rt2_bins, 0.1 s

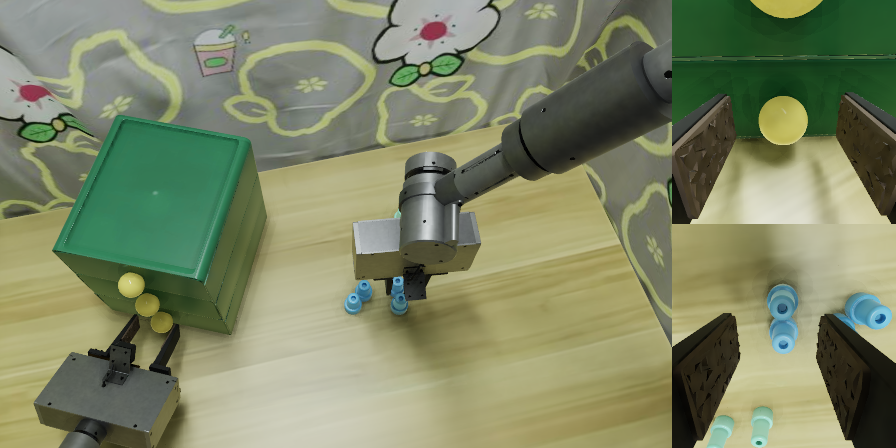R 432 -102 86, 1 -1 -100, 13 99 -1, 39. L 445 258 63, 81 -40 -43, -44 -90 1, 53. Camera 132 64 897, 45 -10 -89, -22 -98 0

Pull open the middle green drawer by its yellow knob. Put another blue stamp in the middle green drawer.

0 128 128 128 128 128 128 124 127 128 137 128 128 128 86
